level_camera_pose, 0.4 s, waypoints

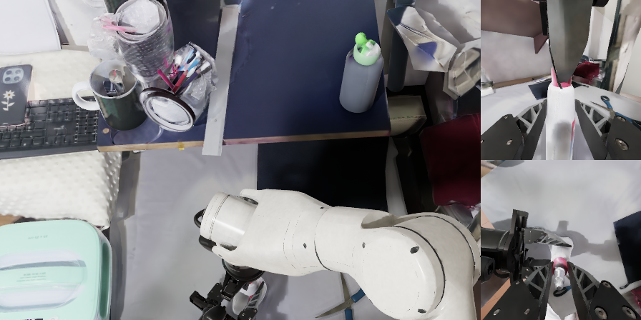R -27 1115 360, 1 100 0, 44 0 90, 23. L -28 1168 369, 59 14 80, 81 0 -59, 39. Camera 1276, -4 88 48, 100 4 0
R493779340501600500544500590023 L493792342559514580581500441039

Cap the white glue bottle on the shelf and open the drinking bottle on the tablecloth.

R492776341501600500546500589018 L493792342559514580580500440000
